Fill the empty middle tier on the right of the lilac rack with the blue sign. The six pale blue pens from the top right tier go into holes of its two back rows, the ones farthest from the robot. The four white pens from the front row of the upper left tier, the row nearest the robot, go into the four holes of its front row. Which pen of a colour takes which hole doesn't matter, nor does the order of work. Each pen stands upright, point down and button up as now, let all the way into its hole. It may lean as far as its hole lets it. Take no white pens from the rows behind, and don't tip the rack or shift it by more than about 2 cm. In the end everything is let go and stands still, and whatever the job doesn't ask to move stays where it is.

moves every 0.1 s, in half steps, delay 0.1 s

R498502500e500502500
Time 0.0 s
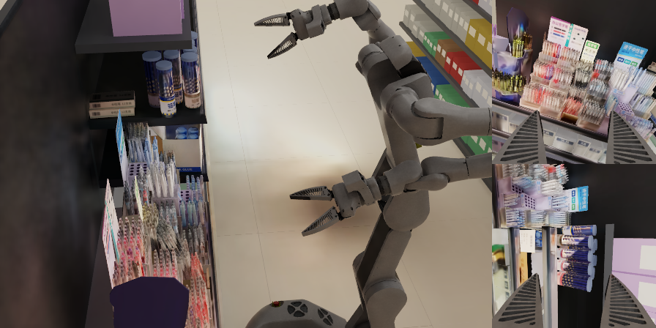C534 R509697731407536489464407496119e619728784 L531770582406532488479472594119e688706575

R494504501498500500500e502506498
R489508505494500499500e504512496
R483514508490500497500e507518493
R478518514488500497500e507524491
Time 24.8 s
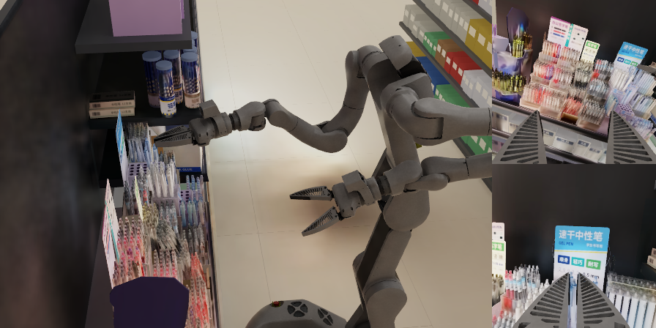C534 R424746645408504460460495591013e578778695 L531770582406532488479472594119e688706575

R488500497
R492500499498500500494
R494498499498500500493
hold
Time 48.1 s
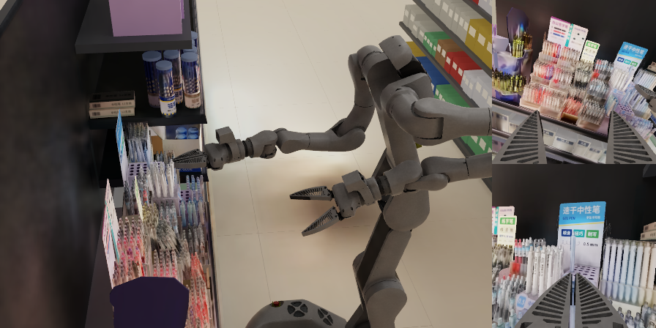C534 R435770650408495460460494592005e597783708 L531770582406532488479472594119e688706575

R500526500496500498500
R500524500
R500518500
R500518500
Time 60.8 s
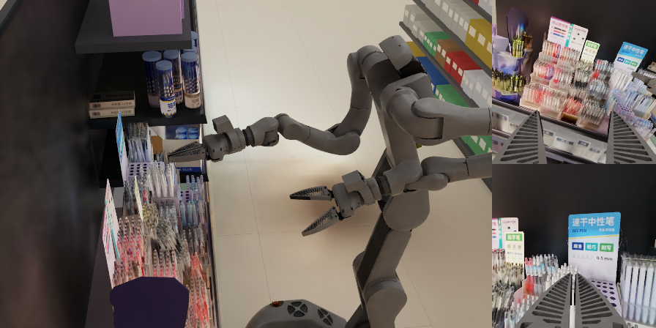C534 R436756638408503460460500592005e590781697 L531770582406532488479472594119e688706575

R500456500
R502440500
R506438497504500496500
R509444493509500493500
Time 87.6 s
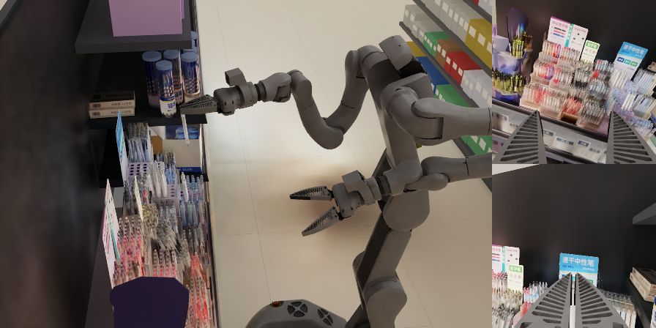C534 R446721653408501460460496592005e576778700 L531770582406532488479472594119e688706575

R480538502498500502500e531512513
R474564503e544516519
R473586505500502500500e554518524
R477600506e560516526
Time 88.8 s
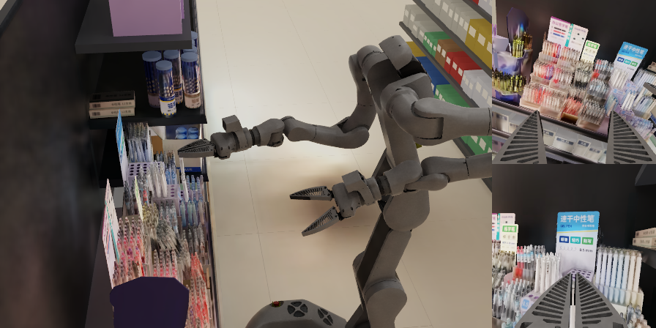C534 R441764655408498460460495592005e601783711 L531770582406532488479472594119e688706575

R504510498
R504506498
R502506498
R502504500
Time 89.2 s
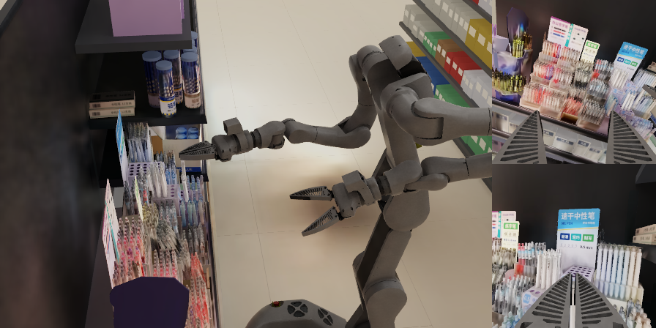C534 R442766655408498460460495592005e602783712 L531770582406532488479472594119e688706575

hold
hold
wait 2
R500506500
R502514500496498500500
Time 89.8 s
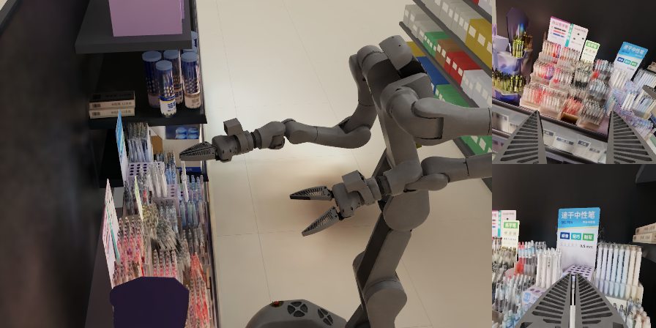C534 R442766655408498460460494592005e603783712 L531770582406532488479472594119e688706575

R502526500
R500530504
R498524504
R498524504498500502500
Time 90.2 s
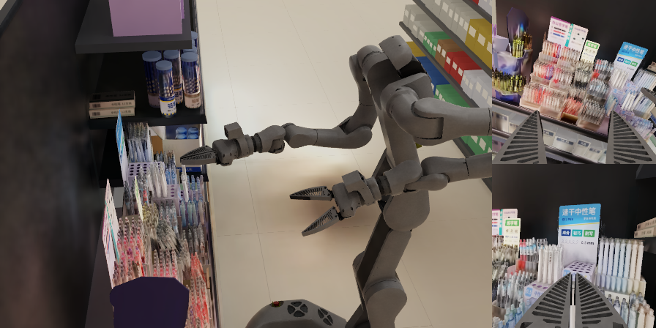C534 R443770655409497459460496591005e604783712 L531770582406532488479472594119e688706575

R500528504
R500526502
R500520502
R500518500
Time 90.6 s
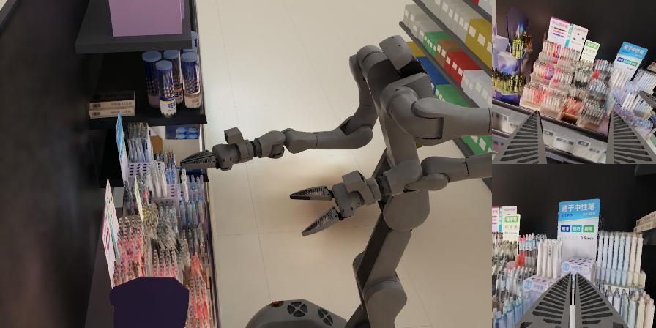C534 R443775655409496460460496591005e604783712 L531770582406532488479472594119e688706575

R500514500498500500509
R500508500498500500509
R502502498500500500507
R502500498
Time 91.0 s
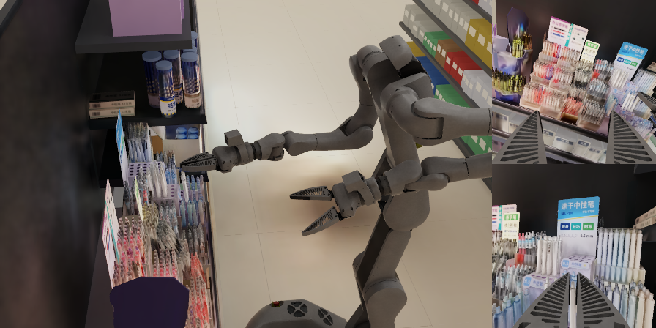C534 R443777655409496460460496592012e605783712 L531770582406532488479472594119e688706575

R504490500
R506482501
R519470508
R533462514
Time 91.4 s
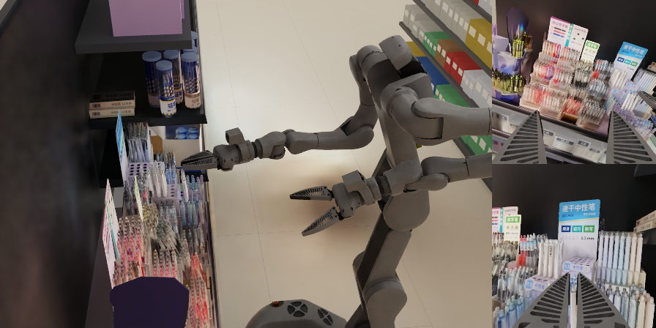C534 R444774655409496459460496591013e606783712 L531770582406532488479472594119e688706575

R552456526499502490517
R565456535500502480517
R567456535499500486510
R563458531
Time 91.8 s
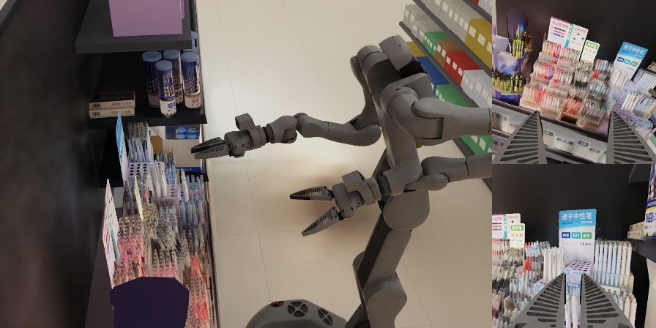C534 R454764660408502460460499592028e613782715 L531770582406532488479472594119e688706575

R539478516
R514496505
R502504502
hold
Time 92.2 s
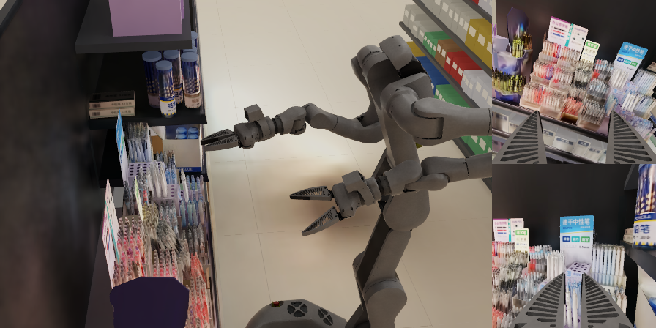C534 R461760663408503460460500592029e618781717 L531770582406532488479472594119e688706575

hold
hold
hold
hold
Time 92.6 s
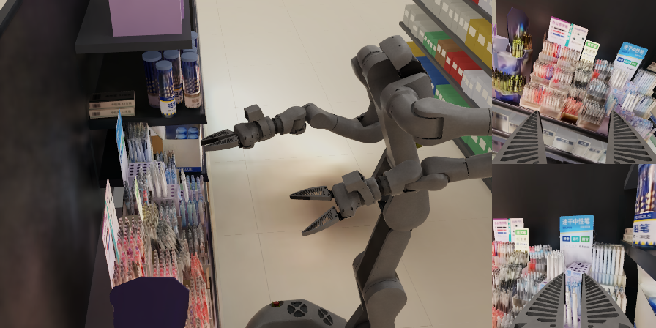C534 R461760663408503460460500592029e618781717 L531770582406532488479472594119e688706575

hold
hold
hold
hold
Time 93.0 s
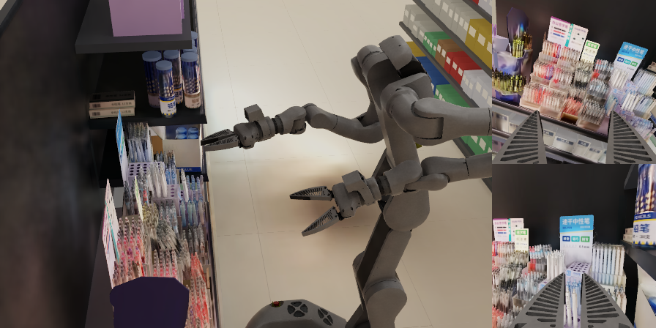C534 R461760663408503460460500592029e618781717 L531770582406532488479472594119e688706575

hold
hold
hold
hold
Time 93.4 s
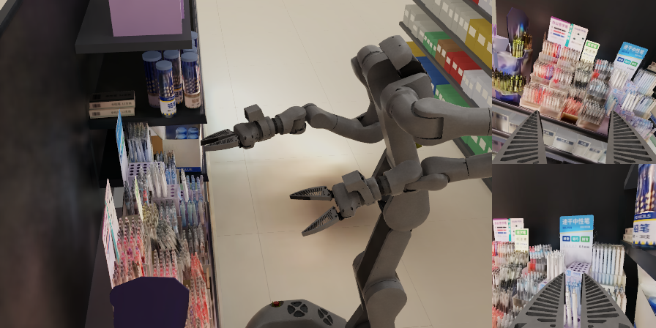C534 R461760663408503460460500592029e618781717 L531770582406532488479472594119e688706575

done
